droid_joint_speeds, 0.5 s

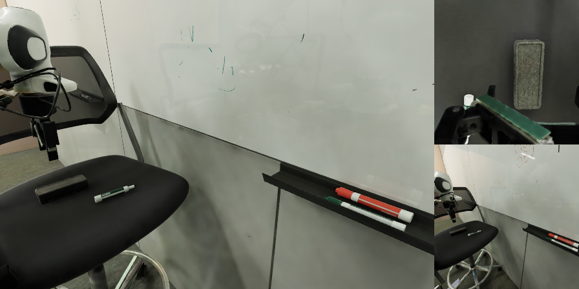R joints 23 26 15 -124 -9 148 55, 421 356 22, -5 1 -100, 18 98 0, 89. Camera 172 -368 301, 76 53 -37, 57 -82 0

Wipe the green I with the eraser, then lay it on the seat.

[0.00, 0.00, 0.00, 0.00, 0.00, 0.00, 0.00, 0.00]
